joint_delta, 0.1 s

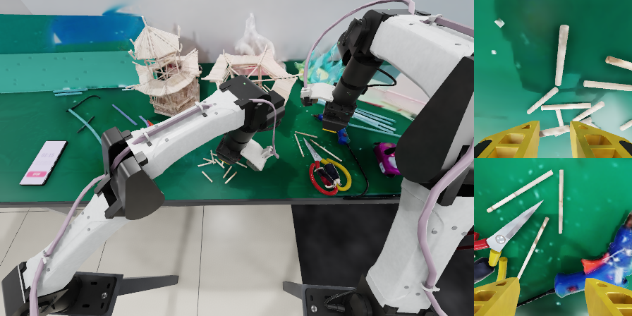R joints 0 127 114 -75 -1 -73, 439 -307 100, 2 3 -100, 96 -29 2, 46. L joints -49 158 155 -93 -17 63, 360 -24 40, 16 28 -95, -92 39 -5, 21. Camera 60 -78 528, 50 5 -86, 5 -100 -3

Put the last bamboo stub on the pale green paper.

R500500500500500500501 L487451358559493492497
